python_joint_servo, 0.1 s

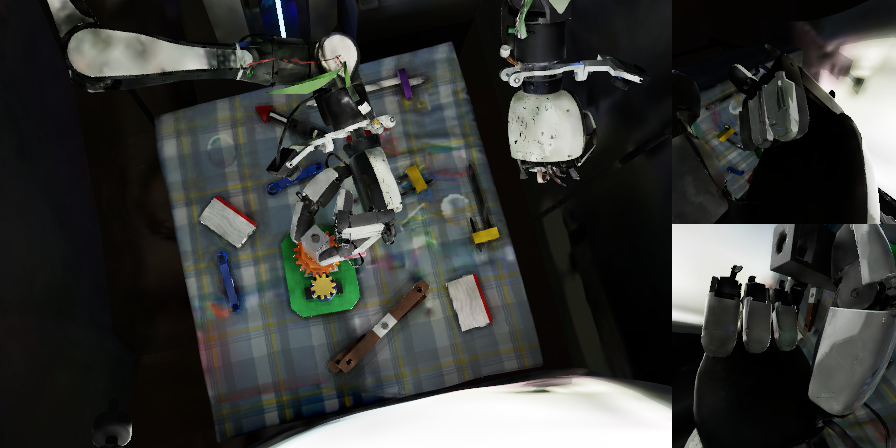R joints -19 -104 65 -98 -74 -44, 501 -44 157, 42 -63 -66, -84 -55 -1, 24, tips 39 99 71, 40 48 77, 22 77 8, 37 76 -6, 51 75 -20. L joints 14 -36 45 49 35 39, 427 316 132, -8 2 -100, 98 -18 -8, 30, tips 45 -97 68, 42 -40 69, 27 -70 9, 41 -69 -5, 55 -66 -17. Camera 666 -52 1104, -19 5 -98, 23 97 0
right.servo_j([-0.331, -1.820, 1.128, -1.702, -1.288, -0.767])
right.gripper.move(0.024)
right.move_thumb(0.039, 0.099, 0.071)
right.move_index(0.040, 0.048, 0.077)
right.move_middle(0.022, 0.077, 0.008)
right.move_ring(0.037, 0.076, -0.006)
right.move_little(0.051, 0.075, -0.020)
left.servo_j([0.237, -0.627, 0.782, 0.851, 0.605, 0.686])
left.gripper.move(0.030)
left.move_thumb(0.045, -0.097, 0.068)
left.move_index(0.042, -0.040, 0.069)
left.move_middle(0.027, -0.070, 0.009)
left.move_ring(0.041, -0.069, -0.005)
left.move_little(0.055, -0.066, -0.017)

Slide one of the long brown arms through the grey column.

right.servo_j([-0.355, -1.709, 1.021, -1.763, -1.170, -0.749])
right.gripper.move(0.010)
left.gripper.move(0.034)
left.move_thumb(0.045, -0.096, 0.068)
